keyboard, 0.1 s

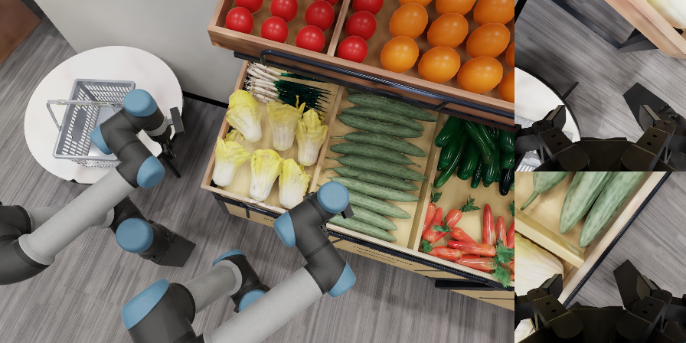R 184 979 172, 0 100 -2, 32 -2 -95, 85. L -311 971 434, 1 100 1, 30 0 -95, 85. Camera 1331, 0 94 33, 100 0 0

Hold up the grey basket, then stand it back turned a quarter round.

R> d3 r1 L> a3 r1 w1
